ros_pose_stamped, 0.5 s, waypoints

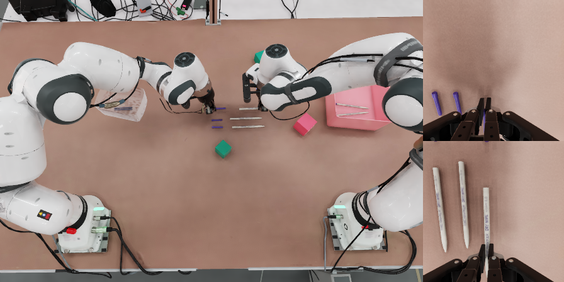R 452 -196 37, -3 -2 -100, 100 0 -3, 9. L 455 15 24, 0 -26 -97, 100 3 -1, 7. Camera -93 21 1040, 36 0 -93, -1 -100 -1
right_pose: {position: {x: 0.4524, y: -0.1963, z: 0.0370}, orientation: {x: -0.706, y: -0.708, z: 0.018, w: 0.002}}
right_gripper: {position: 0.0091}
left_pose: {position: {x: 0.4546, y: 0.0152, z: 0.0235}, orientation: {x: 0.691, y: 0.711, z: -0.096, w: 0.090}}
left_gripper: {position: 0.0073}

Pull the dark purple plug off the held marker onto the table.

right_pose: {position: {x: 0.4643, y: -0.1998, z: 0.0423}, orientation: {x: -0.686, y: -0.700, z: 0.140, w: -0.139}}
right_gripper: {position: 0.0005}
left_pose: {position: {x: 0.4513, y: 0.0242, z: 0.0220}, orientation: {x: 0.695, y: 0.708, z: -0.090, w: 0.090}}
left_gripper: {position: 0.0257}
